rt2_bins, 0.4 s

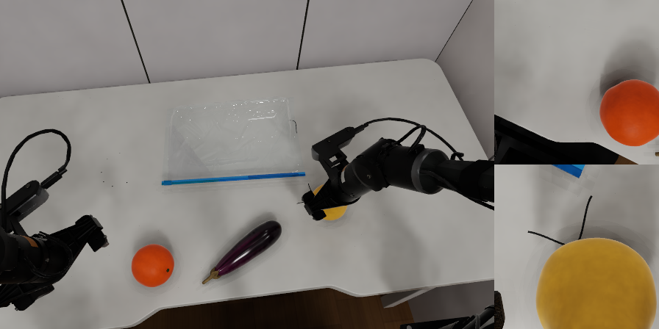R 296 -178 63, 21 10 -97, 41 -91 0, 99. L 189 285 168, 22 -7 -97, 53 -83 18, 99. Camera 4 30 751, 49 -6 -87, -12 -99 0

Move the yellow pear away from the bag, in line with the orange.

0 130 129 119 128 128 128 1 128 128 128 128 128 128 0
